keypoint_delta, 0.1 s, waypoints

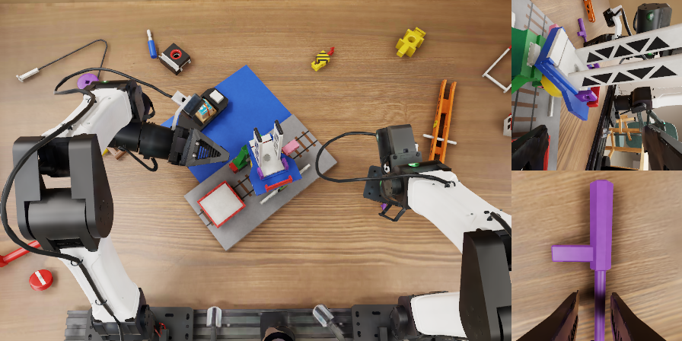R 265 872 242, 14 97 22, 96 -8 -26, 24. L -78 746 272, 95 29 -13, 24 -92 -30, 68. Camera 890, -1 95 31, 100 1 0

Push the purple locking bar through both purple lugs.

R501502501509500496501499498 L500501500500504501502495498
